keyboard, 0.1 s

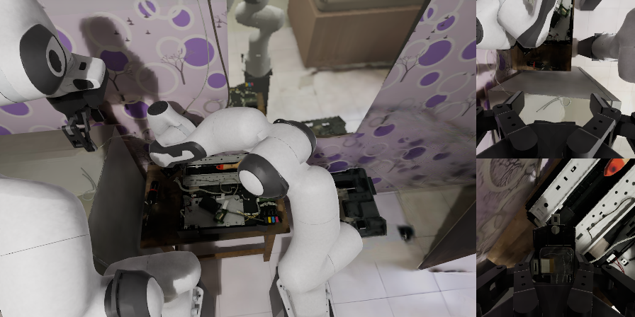R -276 961 646, -1 100 3, 71 3 -70, 46. L -354 507 427, 0 100 0, 10 0 -99, 85. Camera 1135, -2 82 57, 100 3 0

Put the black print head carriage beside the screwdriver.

R> a15 f15 w5 e8 x40
